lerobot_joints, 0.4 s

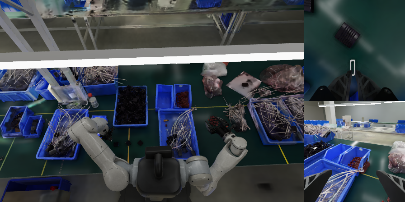R joints -97 -73 149 -119 -1 40 82, 359 -401 275, 88 37 -28, 39 -92 1, 82. L joints 141 54 -83 -98 -8 -20 -17, 352 376 41, 0 0 -100, -66 75 0, 7. Camera -157 36 1321, 56 -2 -83, -4 -100 -1
{"right_j1.pos": -97.1, "right_j2.pos": -73.1, "right_j3.pos": 149.5, "right_j4.pos": -118.9, "right_j5.pos": -0.5, "right_j6.pos": 39.9, "right_j7.pos": 82.3, "right_grip.pos": 100, "left_j1.pos": 141.5, "left_j2.pos": 54.5, "left_j3.pos": -83.3, "left_j4.pos": -98.4, "left_j5.pos": -7.9, "left_j6.pos": -20.1, "left_j7.pos": -17.5, "left_grip.pos": 8}

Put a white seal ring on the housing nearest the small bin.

{"right_j1.pos": -97.1, "right_j2.pos": -73.1, "right_j3.pos": 149.5, "right_j4.pos": -118.9, "right_j5.pos": -0.5, "right_j6.pos": 39.9, "right_j7.pos": 82.3, "right_grip.pos": 100, "left_j1.pos": 145.4, "left_j2.pos": 54.4, "left_j3.pos": -85.0, "left_j4.pos": -96.4, "left_j5.pos": -8.8, "left_j6.pos": -18.7, "left_j7.pos": -17.0, "left_grip.pos": 29}
